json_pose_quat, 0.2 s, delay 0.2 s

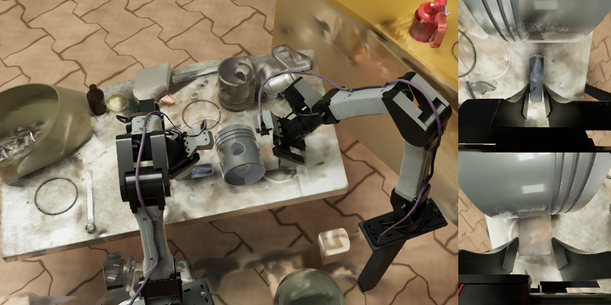R 291 -91 32, 12 61 -78, 98 -22 -2, 78. L 330 153 27, -11 -62 -77, -99 14 3, 31. Camera -417 322 1273, 51 -20 -84, -35 -94 1
{"right": {"position": [0.291, -0.091, 0.032], "rotation": [0.213, -0.737, -0.589, -0.254], "gripper": 0.078}, "left": {"position": [0.330, 0.153, 0.027], "rotation": [0.263, 0.621, -0.707, 0.211], "gripper": 0.031}}

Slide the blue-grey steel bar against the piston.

{"right": {"position": [0.296, -0.074, 0.016], "rotation": [0.206, -0.743, -0.582, -0.260], "gripper": 0.060}, "left": {"position": [0.327, 0.131, 0.018], "rotation": [0.263, 0.619, -0.707, 0.219], "gripper": 0.015}}
